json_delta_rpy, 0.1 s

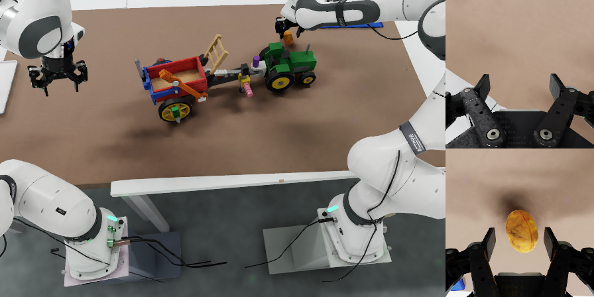R 681 -301 38, 17 1 -99, -7 100 0, 64. L 339 459 184, -9 33 -94, 39 -86 -34, 78. Camera -235 17 914, 44 -3 -90, -6 -100 0

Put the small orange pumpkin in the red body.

{"right": {"position": {"x": 0.1, "y": -0.1, "z": -2.1}, "grip": 0.74}, "left": {"grip": 0.89}}
